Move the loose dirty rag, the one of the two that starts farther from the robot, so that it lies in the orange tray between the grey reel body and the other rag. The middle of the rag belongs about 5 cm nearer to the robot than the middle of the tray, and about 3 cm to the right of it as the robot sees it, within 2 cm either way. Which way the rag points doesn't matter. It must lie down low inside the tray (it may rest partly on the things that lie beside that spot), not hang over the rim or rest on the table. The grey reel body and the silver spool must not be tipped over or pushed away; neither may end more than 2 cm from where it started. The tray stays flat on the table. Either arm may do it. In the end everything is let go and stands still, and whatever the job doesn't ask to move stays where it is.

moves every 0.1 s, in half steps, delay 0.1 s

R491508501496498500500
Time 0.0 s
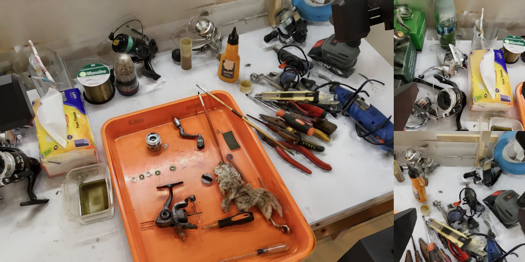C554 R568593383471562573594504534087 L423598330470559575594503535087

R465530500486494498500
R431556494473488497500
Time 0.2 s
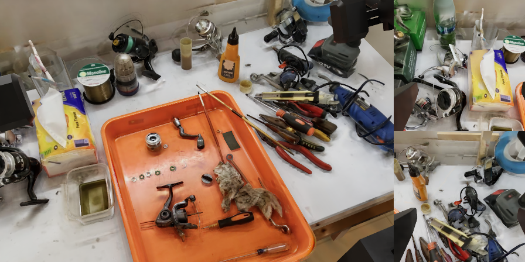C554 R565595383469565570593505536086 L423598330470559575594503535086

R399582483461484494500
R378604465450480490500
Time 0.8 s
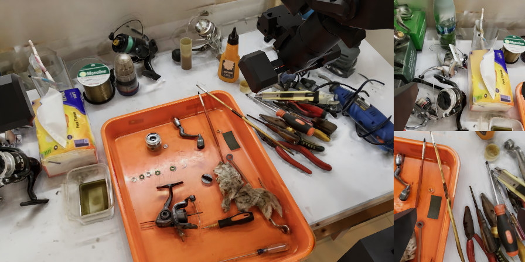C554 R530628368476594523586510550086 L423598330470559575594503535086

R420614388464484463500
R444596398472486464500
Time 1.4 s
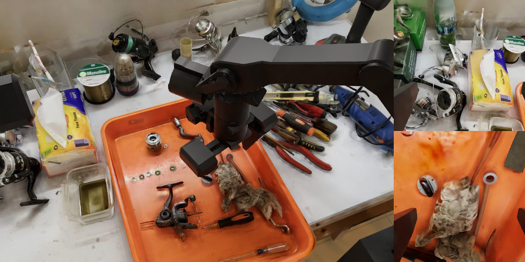C554 R516650345502600500581499558086 L423598330470559575594503535086

hold
hold
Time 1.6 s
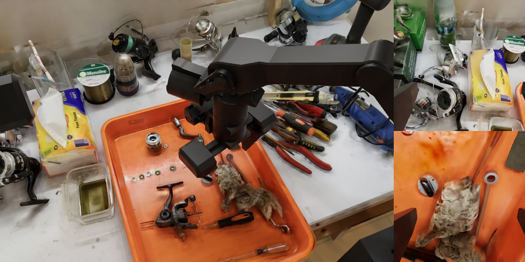C554 R516650346502600500581499558086 L423598330470559575594503535086

hold
R499502497499500502487
R501506494500500500487
R501508494
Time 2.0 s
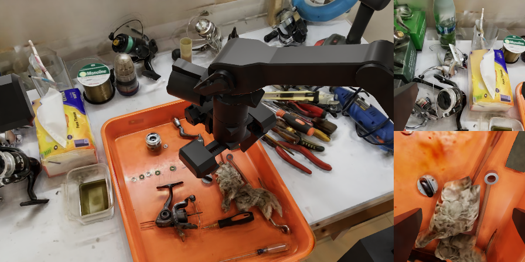C554 R516651345502600500581499558069 L423598330470559575594503535086

R501506494
R501506494501502503487
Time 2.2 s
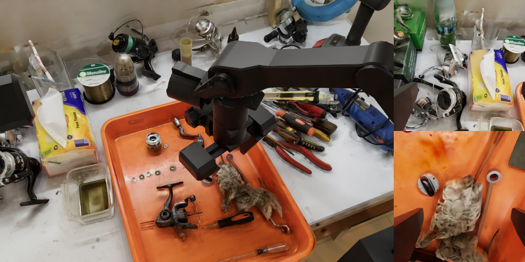C554 R516651345502600500581499558074 L423598330470559575594503535086

R501506494499502502488
R500506496
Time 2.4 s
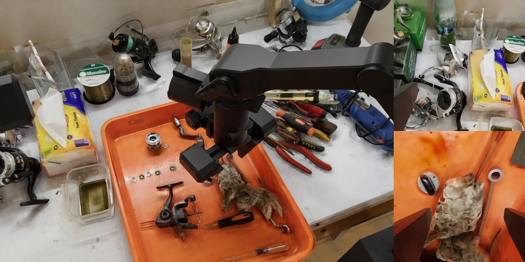C554 R516652344501600500582499557061 L423598330470559575594503535086

R498506495
R501508494
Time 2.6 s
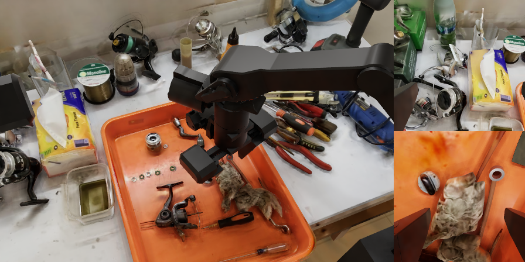C554 R516653344501600500582499557063 L423598330470559575594503535086

R501508494
R500508496
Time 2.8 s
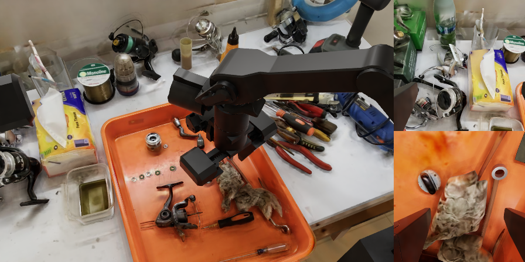C554 R516654343502600500582499557063 L423598330470559575594503535086

R498506495
R500506496
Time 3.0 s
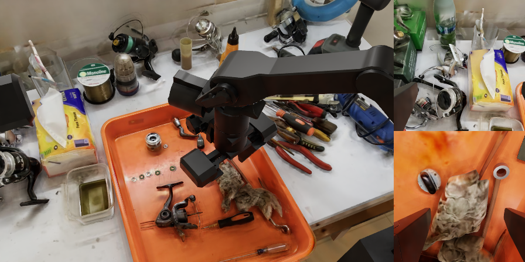C554 R516654343501600500582499557063 L423598330470559575594503535086

R502510496
R501508498
